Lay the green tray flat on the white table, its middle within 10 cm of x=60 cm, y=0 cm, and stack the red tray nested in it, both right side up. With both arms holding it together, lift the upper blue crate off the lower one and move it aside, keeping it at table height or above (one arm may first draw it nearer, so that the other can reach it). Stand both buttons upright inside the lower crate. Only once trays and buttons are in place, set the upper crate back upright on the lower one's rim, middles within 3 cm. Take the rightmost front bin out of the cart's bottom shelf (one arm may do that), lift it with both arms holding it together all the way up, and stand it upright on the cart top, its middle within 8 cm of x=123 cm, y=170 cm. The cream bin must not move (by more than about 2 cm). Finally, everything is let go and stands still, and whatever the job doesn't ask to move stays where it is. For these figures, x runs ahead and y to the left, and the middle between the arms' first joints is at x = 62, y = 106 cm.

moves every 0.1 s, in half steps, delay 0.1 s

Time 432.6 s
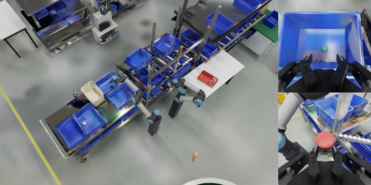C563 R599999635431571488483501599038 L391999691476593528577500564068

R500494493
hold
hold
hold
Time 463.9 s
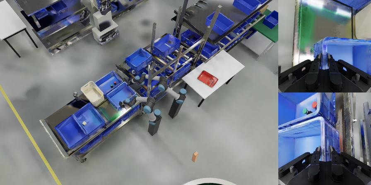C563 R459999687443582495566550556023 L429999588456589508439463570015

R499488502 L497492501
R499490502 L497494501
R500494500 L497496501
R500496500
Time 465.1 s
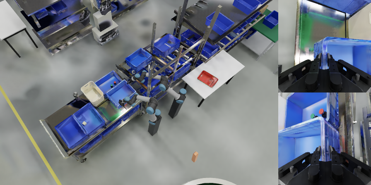C563 R460999687442582495566550556023 L429999588455589509439463570015

R501416498 L499416497
R501416498 L501416496
R502416497 L501416496
R503424502 L496424502500502500490
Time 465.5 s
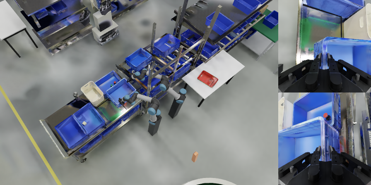C563 R460999686442582495566550556023 L430999588456589509439463570015

R504430508502504501490 L489430512500504500490
R505456513502506501490 L484456520500506500490
R506480516500508500490 L482478522500506500490
R506496516500508500490 L480494525500508500490
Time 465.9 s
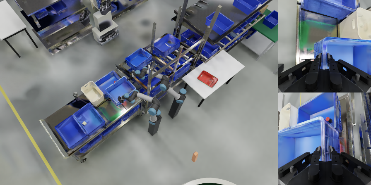C563 R461999688442581497567550554023 L427999591456589510441462571015

R505494518500508500490 L480494525500508500490
R506494519500508500490 L481496528498508499490
R504498515 L487498518
R504502515500506500490 L486502520498506499490
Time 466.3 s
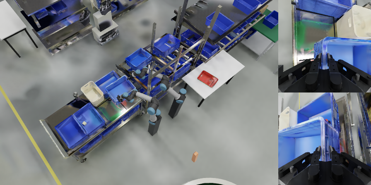C563 R462999691442581500570550551023 L424999595456589512444463574015

R504502515501506498490 L485504521500506500490
R505502518501508498490 L480504530500508500490
R505504518500508500490 L480504530500508500490
R504506519500508500490 L480504530500508500490
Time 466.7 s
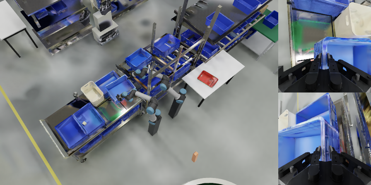C563 R462999693442581502572550548023 L421999599456589514447463576015

R505506521500508500490 L481504531501508498490
R505504518500506500490 L485502526501506498490
R503506517498506499490 L485502526500506500490
R503506517498506499490 L482504526500506500490
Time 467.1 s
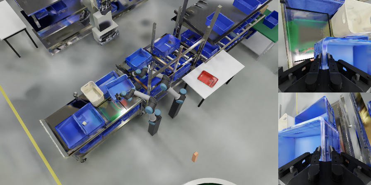C563 R463999696442581505574550545023 L418999603457589516450462578015

R505506518500508500490 L480504530500508500490
R505508518500508500490 L480506530498508499490
R505506518501508498490 L481504531498508499490
R504506519501508498490 L481504531498508499490
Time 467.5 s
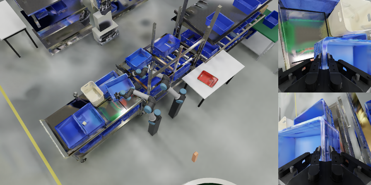C563 R464999698442581507576550542023 L414999608458589517454463581015

R503510517500506500490 L483504527500508500490
R503510517498506499490 L483504527500506500490
R503508517498506499490 L482504529500506500490
R503508517501508498490 L481504531501508498490
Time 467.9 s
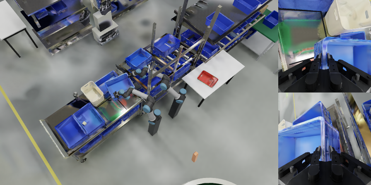C563 R465999701443581509577550539023 L411999613459589519457463582015

R503510517500508500490 L481506531500508500490
R503510517500508500490 L481506531500508500490
R503508517498508499490 L482504529500508500490
R502506511 L487504523499506497490
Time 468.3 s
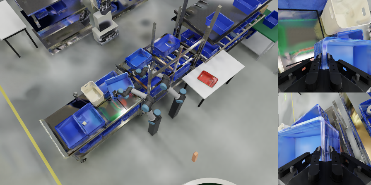C563 R465999703443581512579550535023 L408999618459589521461462584015

R501508513501506498490 L487504523498506499490
R503510514500506500490 L485506526498506499490
R503510517500508500490 L481506531500508500490
R501510516500508500490 L481506531500506500490
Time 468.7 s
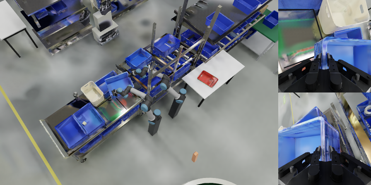C563 R466999705443581514580550532023 L405999622461589522465463586015

R501508516501508498490 L484504530500506500490
R501508516501506498490 L485504529500506500490
R501510516498506499490 L483506527501508498490
R500512514498506499490 L482506529500508500490
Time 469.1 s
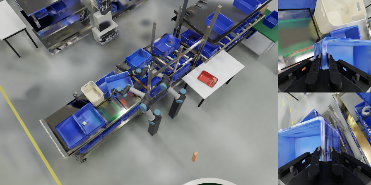C563 R466999707444581517582550529023 L402999627461589524468462587015

R501512516498508499490 L483506532498508499490
R501512516501508498490 L484506530498506499490
R501512516501508498490 L484506530499508497490
R500512514 L487506523
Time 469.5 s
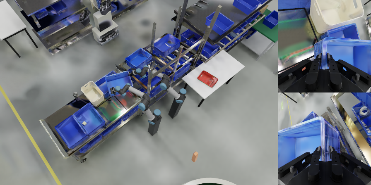C563 R467999710445581519583550525023 L399999632463589526472463588015

R499512512498504499490 L487506523500506500490
R498514513498506499490 L487506525500506500490
R500514514498508499490 L483506532500506500490
R500514517501508498490 L483506532500506500490
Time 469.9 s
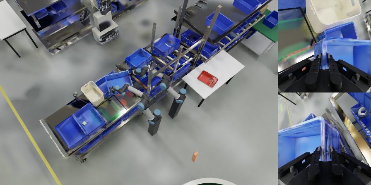C563 R467999711446581521584550522023 L396999636464589527475462589015

R500512514501506498490 L485506529500506500490
R500512514501506498490 L486506527498508499490
R500514514498506499490 L485506529498508499490
R501514516498508499490 L484506533498508499490
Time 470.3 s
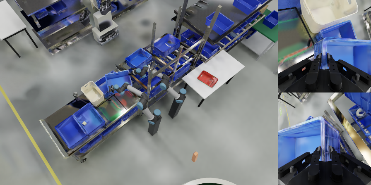C563 R467999713446581523584550519023 L393999641465589528479463590015

R500514517498508499490 L484506533500506500490
R500512514501506498490 L487506525
R498514513501506498490 L487508525501506498490
R498514513501506498490 L486506527501506498490
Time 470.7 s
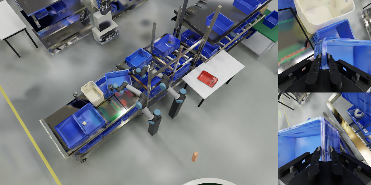C563 R467999715447581525585550516023 L391999646466589530482463591015

R500514514498508499490 L484506530500508500490
R499514512498506499490 L486506527498506499490
R499514512498506499490 L487508530498506499490
R500514514501506498490 L487508530498506499490
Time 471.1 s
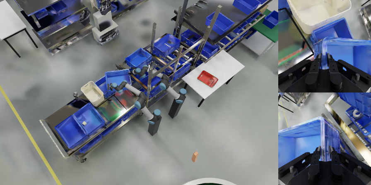C563 R467999717448581527585551512023 L388999650467589531485463592015

R499514516501508498490 L486508531500508500490
R500514514501506498490 L488508528500508500490
R495520514498506499490 L486514527
R495524514 L487518525498504499490
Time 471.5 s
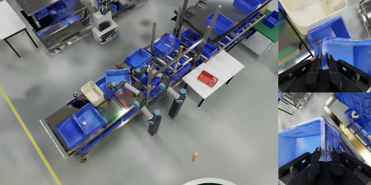C563 R467999719449581529586551509023 L386999655468589533489462592015

R494528515499506497490 L486522527
R494530515 L487526525501504498490
R493534517 L486528524501504498490
R495530511 L490524518
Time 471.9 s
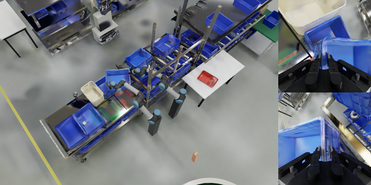C563 R466999721450581530586550507023 L383999659469589533491462592014

R497526508 L496514509
R499524504 L501508503
R499524504500502500522 L501506503
R499522504500502500522 L501502503
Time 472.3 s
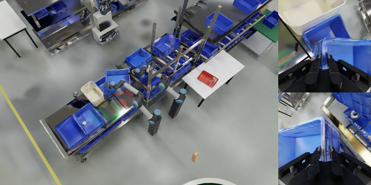C563 R466999722450581530586550507023 L383999660470589533492462592015

R499516504500502500524
R501510503501500498519
R502512501499500497506
R502512501
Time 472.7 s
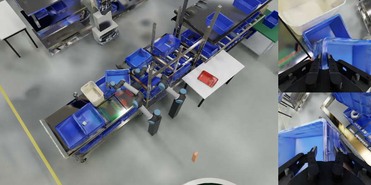C563 R466999722450581531586551506047 L383999661470589533492463592015

R505500496
R511488495 L500500500
R513478492
R513478492
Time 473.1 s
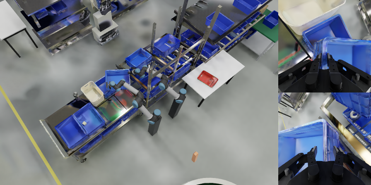C563 R467999721450581531586550506047 L383999661470589533492463592015

R513478492
R513478492
R510480492
R506482495
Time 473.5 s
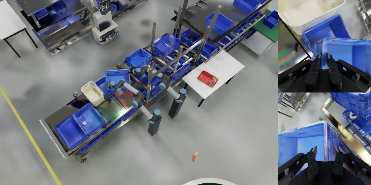C563 R469999721451581531586550506047 L383999661470589533492463592015

R503482495
R503482495
R502486494
R502488494
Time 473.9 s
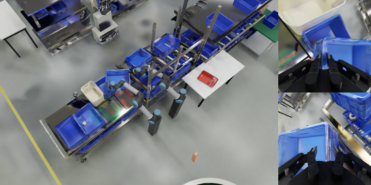C563 R470999720451581531586550506047 L383999661470589533492463592015

R501488496
R501492496
R501494496
R501498496
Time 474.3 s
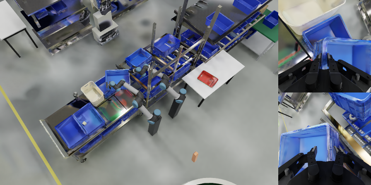C563 R470999720450581531586550506047 L383999661470589533492463592015

R501500496
R499498497
R499500497
R499500497
